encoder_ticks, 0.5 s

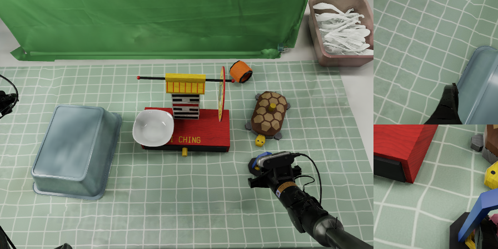R joints 9 75 -11 -14 -22 8, 276 -237 69, 74 20 -64, 27 -96 2, 15. L joints 26 82 -80 -1 58 -1, 345 457 263, 52 24 -82, 41 -91 -1, 49. Camera 6 -30 848, 45 2 -89, 2 -100 -2
2147,2906,1925,1886,1802,2142,15,2341,2978,1134,2034,2708,2037,49

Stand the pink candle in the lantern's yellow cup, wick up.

2145,2946,1931,1899,1776,2130,0,2341,2978,1134,2034,2708,2037,50
